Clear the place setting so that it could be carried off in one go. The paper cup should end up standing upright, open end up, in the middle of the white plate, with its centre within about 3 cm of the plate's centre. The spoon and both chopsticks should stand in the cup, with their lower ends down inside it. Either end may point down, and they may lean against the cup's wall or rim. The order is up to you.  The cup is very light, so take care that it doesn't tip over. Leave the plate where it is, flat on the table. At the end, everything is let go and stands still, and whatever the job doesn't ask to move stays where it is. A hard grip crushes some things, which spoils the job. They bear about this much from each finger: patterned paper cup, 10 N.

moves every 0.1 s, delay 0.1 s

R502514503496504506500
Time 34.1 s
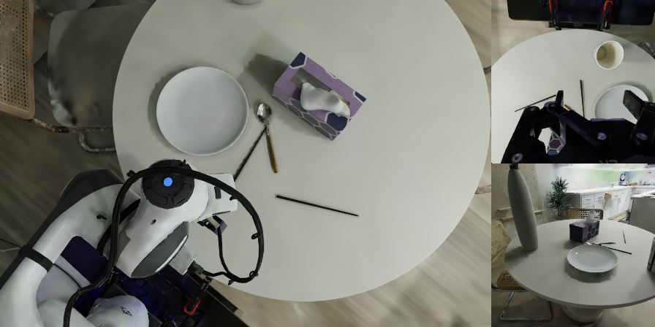C581 R475739262500600495420503560088e403658172

R505529506493508512500
R505528507493508512500
R508534510491510516500
R509536512489512518500
R507527510491510515500
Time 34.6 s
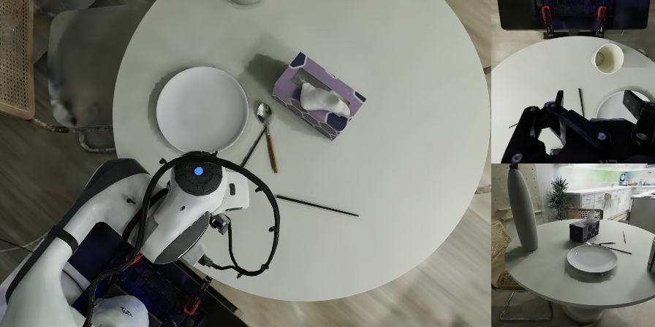C581 R477750263486598489425497566088e411656181

R507531511489511517500
R506533511488512519500
R504524509491510515500
R504529509490511517500
R502533509488513519500
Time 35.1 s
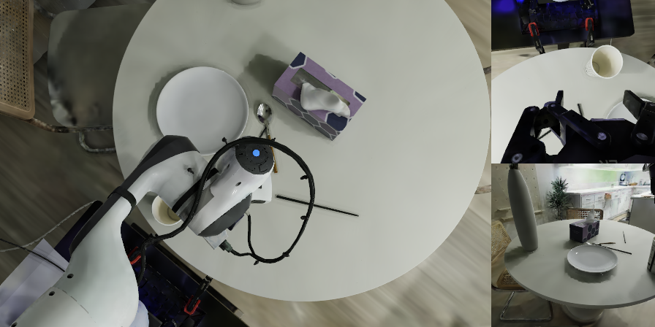C581 R479763266466592481434491575088e425655197

R500524508491511515500
R500529508490511516500
R498532508488512518500
R494537507487514521500
R493542507486515523500
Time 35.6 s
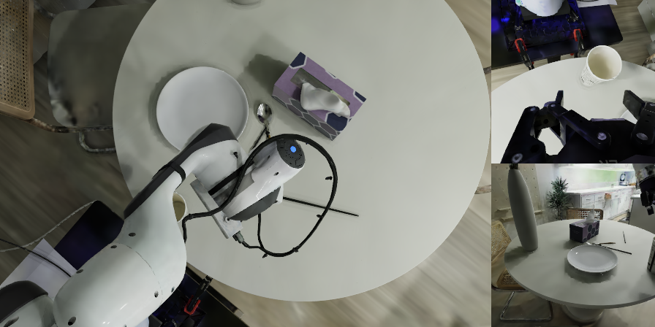C581 R477774267448582477445488583088e438659210

R491545506485516523500
R490545505485515523500
R493531505488511517500
R491529505489511517500
R488528505488512518500
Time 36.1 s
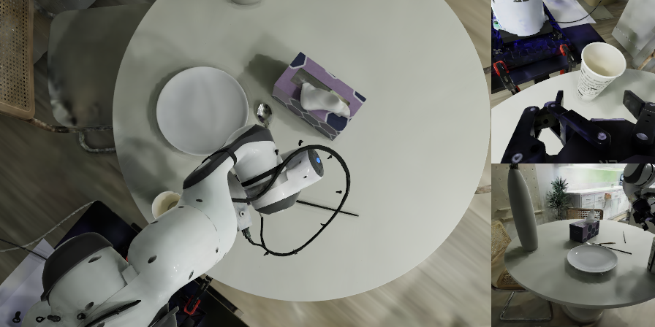C581 R473793267424561477463489592088e455671226

R490519504491511515500
R490522503490511515500
R490522503490510515500
R490521503491510515500
R494514504493508511500
